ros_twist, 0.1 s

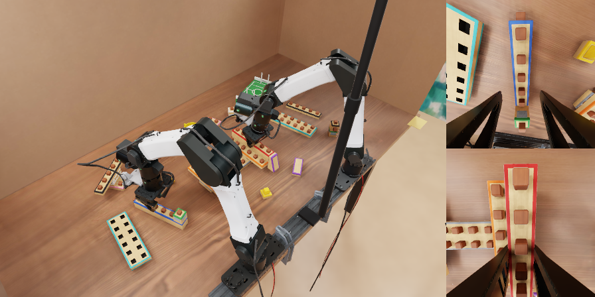R 322 -83 67, 22 -1 -97, 0 -100 1, 31. L 337 339 73, -1 1 -100, 34 -94 -1, 58. Camera -251 601 912, 52 -48 -70, -68 -73 0

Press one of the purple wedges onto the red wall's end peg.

right_twist: {linear: {x: 0.007, y: 0.004, z: 0.009}, angular: {x: 0.00, y: 0.00, z: 0.00}}
right_gripper: {position: 0.019}
left_twist: {linear: {x: 0.000, y: 0.000, z: 0.000}, angular: {x: 0.00, y: 0.00, z: 0.00}}
left_gripper: {position: 0.059}
